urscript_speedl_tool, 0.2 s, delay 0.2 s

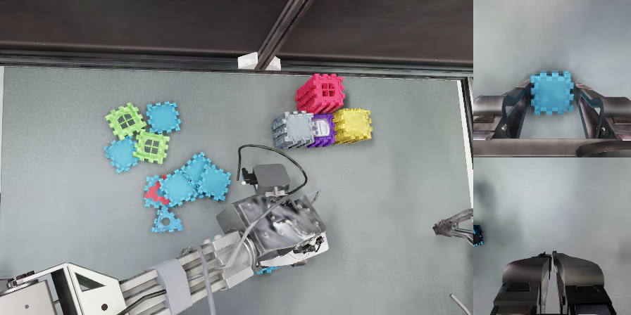R 448 608 10, -43 90 6, 90 43 7, 0. L 181 689 -34, 1 97 -25, -99 -1 -11, 49. Camera 713, 20 96 17, 98 -20 0

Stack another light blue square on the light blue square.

speedl(in_tool([0.000, 0.000, 0.000, 0.00, 0.00, 0.00]), a=5) # right
rq_move(255) # right
speedl(in_tool([0.002, 0.001, 0.003, 0.00, 0.00, 0.00]), a=5) # left
rq_move(59) # left
